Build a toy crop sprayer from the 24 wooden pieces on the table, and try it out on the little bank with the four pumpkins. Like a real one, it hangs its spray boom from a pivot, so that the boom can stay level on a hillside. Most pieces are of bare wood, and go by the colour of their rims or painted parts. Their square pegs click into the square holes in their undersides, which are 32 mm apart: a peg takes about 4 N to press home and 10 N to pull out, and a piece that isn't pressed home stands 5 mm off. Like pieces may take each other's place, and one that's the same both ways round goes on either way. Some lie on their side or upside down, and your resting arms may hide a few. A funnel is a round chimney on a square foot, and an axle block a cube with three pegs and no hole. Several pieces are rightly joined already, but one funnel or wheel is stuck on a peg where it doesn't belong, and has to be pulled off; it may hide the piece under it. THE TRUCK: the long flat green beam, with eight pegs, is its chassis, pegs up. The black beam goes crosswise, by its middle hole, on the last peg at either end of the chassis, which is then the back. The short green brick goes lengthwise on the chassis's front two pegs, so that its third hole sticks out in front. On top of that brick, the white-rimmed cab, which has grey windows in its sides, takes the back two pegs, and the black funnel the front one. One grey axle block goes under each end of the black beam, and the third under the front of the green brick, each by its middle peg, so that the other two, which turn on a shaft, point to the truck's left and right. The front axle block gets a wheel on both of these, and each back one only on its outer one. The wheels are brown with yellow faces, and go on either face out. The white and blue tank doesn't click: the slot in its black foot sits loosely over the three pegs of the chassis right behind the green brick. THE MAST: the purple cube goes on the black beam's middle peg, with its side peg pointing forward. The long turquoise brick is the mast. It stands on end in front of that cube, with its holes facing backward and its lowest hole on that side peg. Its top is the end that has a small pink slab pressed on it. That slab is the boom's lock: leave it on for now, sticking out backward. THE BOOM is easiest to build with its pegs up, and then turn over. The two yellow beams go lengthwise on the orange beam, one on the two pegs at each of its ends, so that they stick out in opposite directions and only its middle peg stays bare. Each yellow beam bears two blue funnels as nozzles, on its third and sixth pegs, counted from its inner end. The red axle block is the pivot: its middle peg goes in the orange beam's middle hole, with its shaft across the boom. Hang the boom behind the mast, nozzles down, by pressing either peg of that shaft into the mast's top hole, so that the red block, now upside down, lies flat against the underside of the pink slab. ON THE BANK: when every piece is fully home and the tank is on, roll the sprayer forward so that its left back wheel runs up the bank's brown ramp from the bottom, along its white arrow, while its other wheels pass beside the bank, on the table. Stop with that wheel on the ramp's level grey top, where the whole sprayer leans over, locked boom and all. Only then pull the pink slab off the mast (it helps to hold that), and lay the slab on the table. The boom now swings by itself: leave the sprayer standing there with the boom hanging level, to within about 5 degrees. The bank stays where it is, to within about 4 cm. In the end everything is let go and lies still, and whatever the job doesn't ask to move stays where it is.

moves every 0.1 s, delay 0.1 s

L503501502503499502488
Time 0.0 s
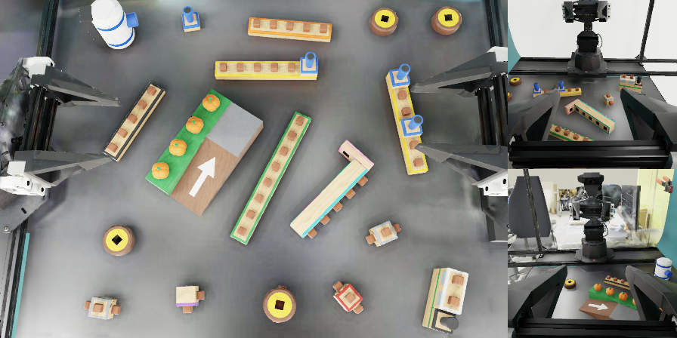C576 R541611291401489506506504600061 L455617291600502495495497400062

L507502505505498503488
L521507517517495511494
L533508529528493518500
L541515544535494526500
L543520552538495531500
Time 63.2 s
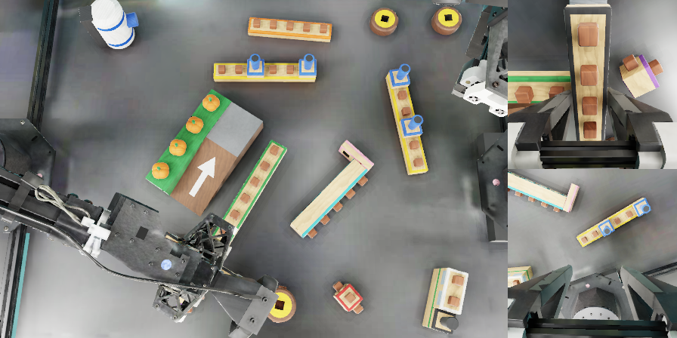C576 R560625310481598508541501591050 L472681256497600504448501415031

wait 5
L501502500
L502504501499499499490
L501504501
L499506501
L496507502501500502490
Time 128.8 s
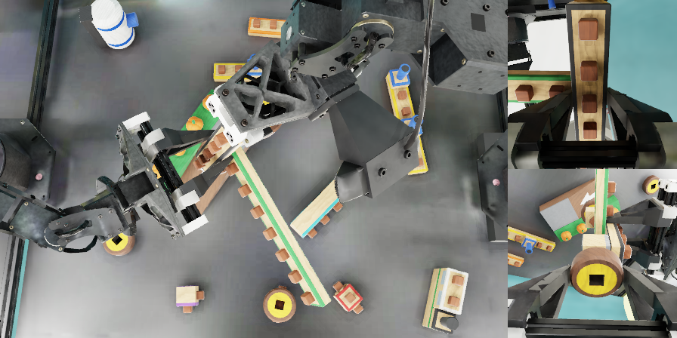C576 R498614294463593500422469446051 L486634292580532551453480586031

R499502499
R500502500
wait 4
R500501501502500499490
R500501501504501499490
R500501500503501499490
R498502500
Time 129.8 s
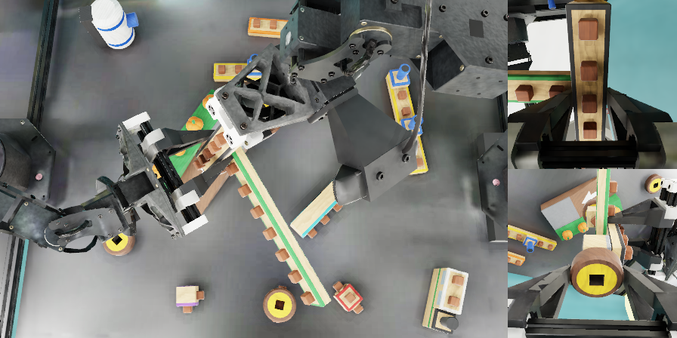C576 R498614294464593502421471446051 L486635292580532551453480586031

R498503501
R498504501
R497506502
R497507501501500498490
R497508501
R497508501
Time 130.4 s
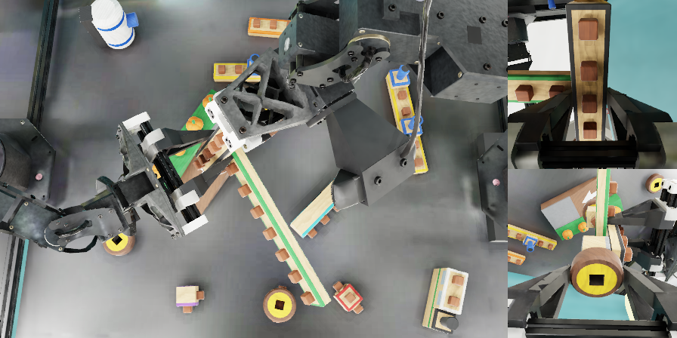C576 R498615294464593503421471446051 L485635292580532551453480586031

R497506501
R497506501
R497506501
R497506501
R497506501
R498506500
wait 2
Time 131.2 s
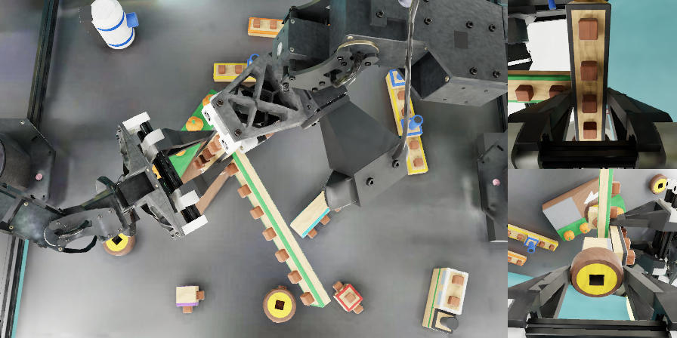C576 R497616294465594504421473445051 L485635292580532551453480586031

hold
R499504500499500499490 L501499500
R497508500 L501497500
R498510499499500498490 L502494499500500499490
R498511501 L503491499500500498490
R499509501499501498490 L504489499501501497490
R500512500499501496490 L505486499501501496490
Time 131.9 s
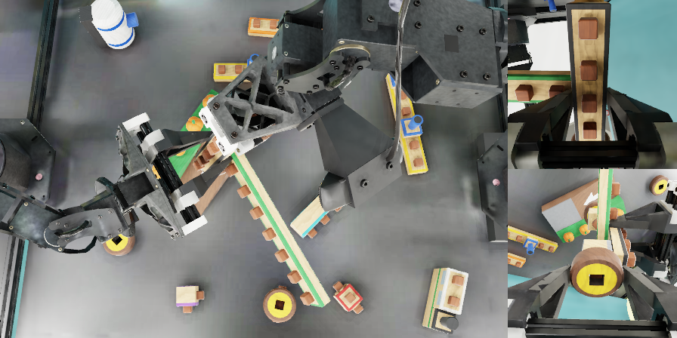C576 R496618294466594503421473446051 L485635292579533551453480586030

R500514501500501494490 L506483499501501495490
R499516501501501493490 L506481498501501495490
R499515501498500496490 L506481499501501495490
R499515501495499498490 L506482498501501495490
R499515500498499500490 L506482499501501495490
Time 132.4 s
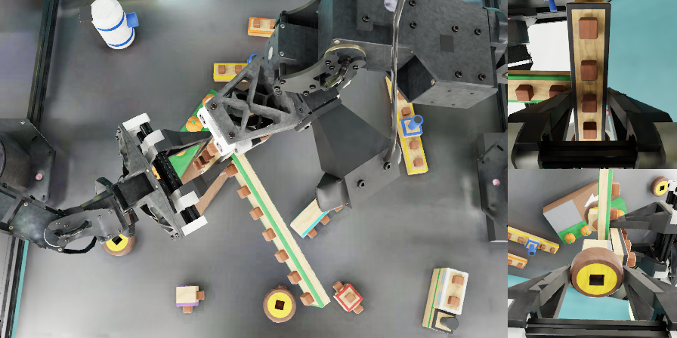C576 R496618294467594502420473446051 L485635292579533551453480586030

R500514501502501500490 L506482499501501495490
R499514502502501498490 L506481499502501495490
R499514500500500495490 L506481499502501495490
R500514501500500495490 L506481499501501495490
R499515502500500495490 L506481499501501495490
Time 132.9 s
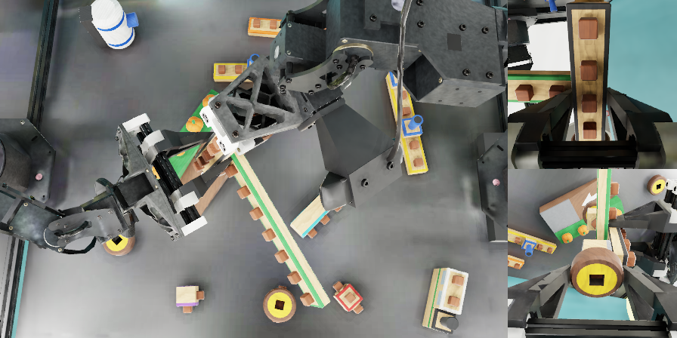C576 R496618294464593502421471446051 L485635292579533551453481586030

R500515502500500495490 L506482499501501495490
R499514501500500495490 L505483499501501495490
R499516502500500495490 L505484499501501496490
R499517502500500496490 L504485499501501496490
R498516501500500496490 L504485498501501496490
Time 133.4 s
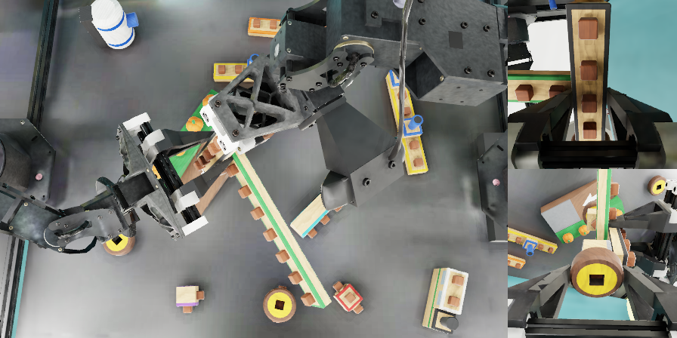C576 R496617294465594502421472446051 L486635292580532551453480586030

R498516501500500496490 L504485499500501496490
R498516502500500496490 L504485499501501496490
R498516501500500496490 L504485498501501496490
R498516502500500496490 L504485499501501496490
R498516501500500496490 L504485499501501496490
R498516502500500496490 L504485499501501496490
R498516501500500496490 L504485498501501496490
R499516502500500496490 L504485498501501496490
R498516501500500496490 L504485499501501496490
R498516502500500496490 L504486500501501496490
R498516502500500496490 L504485499501501496490
R499508501500500498490 L502492500500500498490
R500500499500500499490 L500501500500500500490
R502497499500500500490 L501499500
R504493500500500502490
R504490500
R505489501500500503490
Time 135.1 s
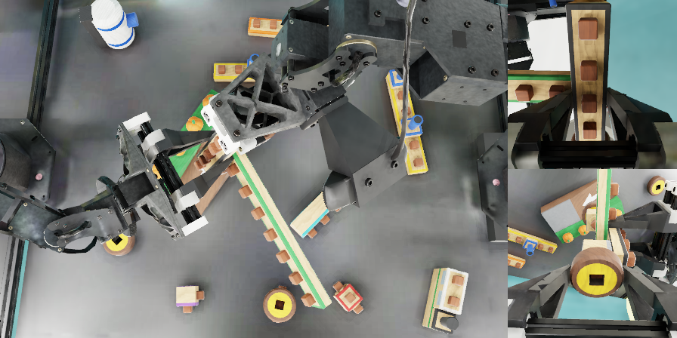C576 R497616293465594502421471446051 L486634292580531551453480586030

R504491500 L499503500
R504492501 L498503500
R503494501 L498505501
R503494501 L498505501
R503495501 L498506501
R503494502 L498505501
R503494501 L499504500
R503494500 L498504500
R503494499 L498503501
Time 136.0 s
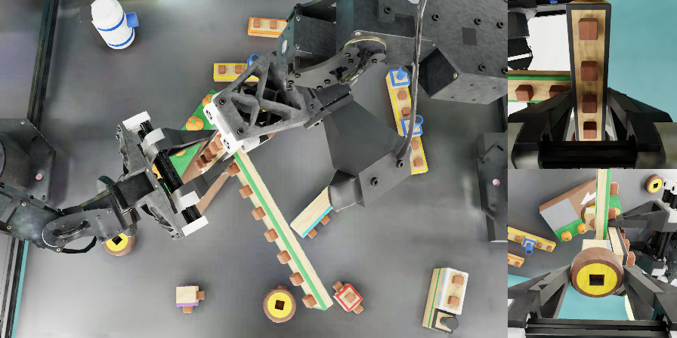C576 R497615293463593502421470446051 L486633292581530551453481586031

R502493499 L499505501
R502495500 L499504501
R502495500 L499504501
R502496500 L499505501
R502496500 L499505501
R502496500 L498505501
R500498499 L499503501
R500500500 L499500500500500500490
R499500499500500500514
R500500500500500499511
